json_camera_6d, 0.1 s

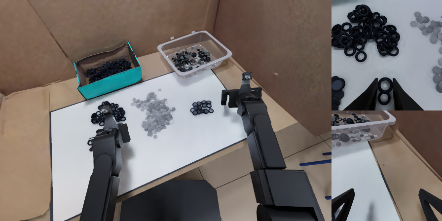R 304 -83 637, 10 -47 88, 99 -5 -14, 99. L -190 76 589, -14 -12 98, 97 -21 11, 23. Base. Camera 590, 0 -50 -87
{"right": {"position": [0.304, -0.083, 0.637], "rotation": [-0.109, -0.881, -0.460, 0.989, -0.048, -0.142], "gripper": 0.099}, "left": {"position": [-0.190, 0.076, 0.589], "rotation": [-0.197, -0.969, -0.148, 0.971, -0.214, 0.109], "gripper": 0.023}, "base": [0.000, 0.000, 0.000]}

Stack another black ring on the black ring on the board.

{"right": {"position": [0.304, -0.083, 0.637], "rotation": [-0.109, -0.881, -0.461, 0.989, -0.048, -0.142], "gripper": 0.099}, "left": {"position": [-0.191, 0.079, 0.589], "rotation": [-0.196, -0.968, -0.156, 0.971, -0.214, 0.110], "gripper": 0.018}, "base": [0.000, 0.000, 0.000]}
